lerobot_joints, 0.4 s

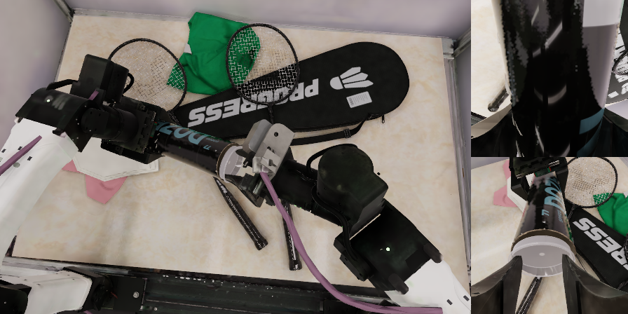R joints 42 74 63 -7 -24 -9, 264 17 290, 35 89 -29, 93 -37 0, 41. L joints -11 93 79 -60 8 -88, 338 182 165, 24 -19 -95, 94 -21 27, 62. Camera 149 3 776, 25 3 -97, 10 -99 -1
{"right_j1.pos": 42.3, "right_j2.pos": 74.5, "right_j3.pos": 63.0, "right_j4.pos": -7.0, "right_j5.pos": -24.4, "right_j6.pos": -9.1, "right_grip.pos": 47, "left_j1.pos": -11.0, "left_j2.pos": 93.0, "left_j3.pos": 79.5, "left_j4.pos": -59.7, "left_j5.pos": 8.2, "left_j6.pos": -88.4, "left_grip.pos": 71}

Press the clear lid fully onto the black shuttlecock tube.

{"right_j1.pos": 42.3, "right_j2.pos": 74.5, "right_j3.pos": 63.5, "right_j4.pos": -7.6, "right_j5.pos": -24.4, "right_j6.pos": -9.1, "right_grip.pos": 60, "left_j1.pos": -11.4, "left_j2.pos": 93.1, "left_j3.pos": 79.2, "left_j4.pos": -59.5, "left_j5.pos": 7.2, "left_j6.pos": -88.8, "left_grip.pos": 23}
